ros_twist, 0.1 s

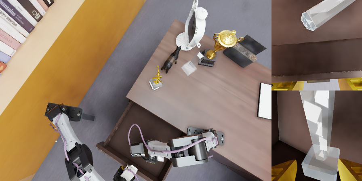R -150 -141 -95, -32 -22 -92, 94 -1 -33, 52. L -265 -6 -71, 39 -17 -90, -43 -90 -2, 43. Camera -20 -16 958, 22 4 -98, 16 -99 0

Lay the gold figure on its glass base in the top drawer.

right_twist: {linear: {x: 0.091, y: 0.003, z: 0.108}, angular: {x: 0.19, y: -0.18, z: -0.23}}
right_gripper: {position: 0.052}
left_twist: {linear: {x: 0.000, y: 0.000, z: 0.000}, angular: {x: 0.00, y: 0.00, z: 0.00}}
left_gripper: {position: 0.044}
